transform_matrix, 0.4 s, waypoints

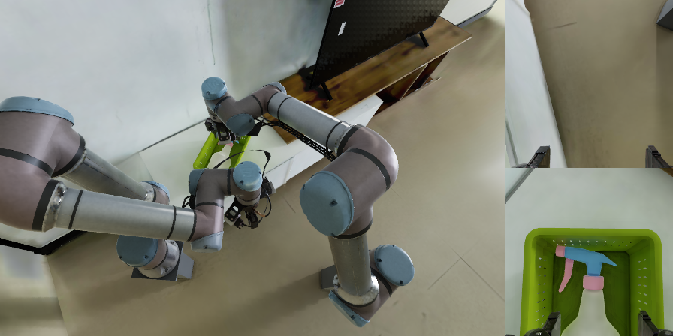R 459 176 566, 9 -3 -100, -27 -96 0, 74. L 161 64 531, 0 1 -100, -92 -39 0, 87. Camera -125 44 1411, 47 1 -88, 7 -100 2
right matrix: 0.958 -0.272 0.095 0.459 -0.271 -0.962 -0.029 0.176 0.099 0.002 -0.995 0.566; gripper: 0.074
left matrix: 0.393 -0.920 -0.002 0.161 -0.920 -0.393 0.007 0.064 -0.007 0.000 -1.000 0.531; gripper: 0.087

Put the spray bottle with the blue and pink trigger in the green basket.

right matrix: 0.958 -0.271 0.094 0.455 -0.270 -0.962 -0.027 0.176 0.098 0.000 -0.995 0.656; gripper: 0.088
left matrix: 0.393 -0.920 -0.004 0.162 -0.920 -0.393 0.002 0.064 -0.003 0.003 -1.000 0.530; gripper: 0.088
